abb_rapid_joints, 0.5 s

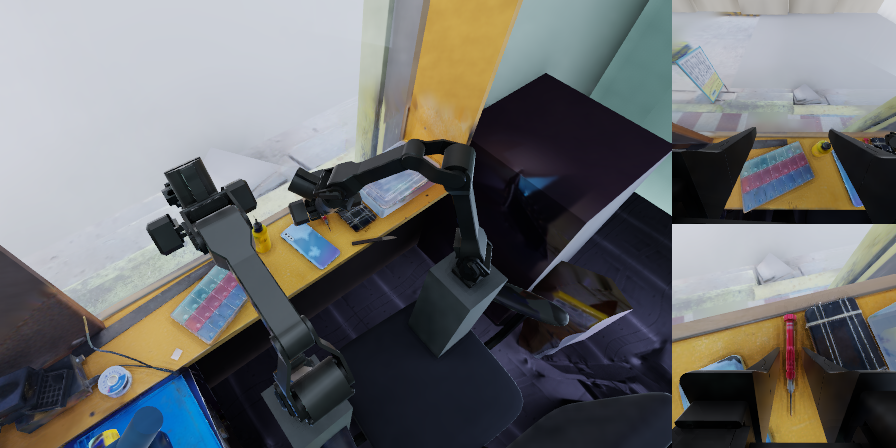R joints 36 111 69 -28 25 46, 377 -64 27, 49 -15 -86, -26 -97 2, 25. L joints -1 69 73 -43 1 0, 351 241 282, 77 -3 -63, -3 -100 1, 86. Camera -184 313 903, 46 -35 -82, -60 -80 0
T_ROB_R: MoveAbsJ [36.0,111.4,69.3,-28.0,24.6,46.2], vmax, fine, tool0;
T_ROB_R: g_MoveTo 24.6;
T_ROB_L: MoveAbsJ [-1.1,69.3,72.9,-43.2,0.5,0.0], vmax, fine, tool0;
T_ROB_L: g_MoveTo 86.0;

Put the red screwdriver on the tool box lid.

T_ROB_R: MoveAbsJ [35.7,112.7,68.5,-25.8,24.2,45.4], vmax, fine, tool0;
T_ROB_R: g_MoveTo 26.2;
